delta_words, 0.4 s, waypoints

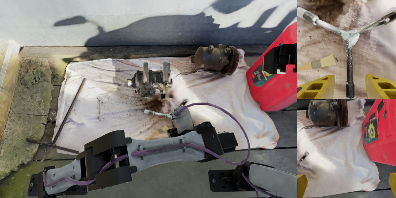R 358 395 269, 1 88 47, 100 0 -2, 94. L 107 663 168, -19 82 54, 95 1 31, 36. Camera 710, 0 92 40, 100 0 0

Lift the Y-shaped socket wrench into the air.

L left 4 down 5 away 4 tipaway 2 ccw 1 tipleft 1 close 1
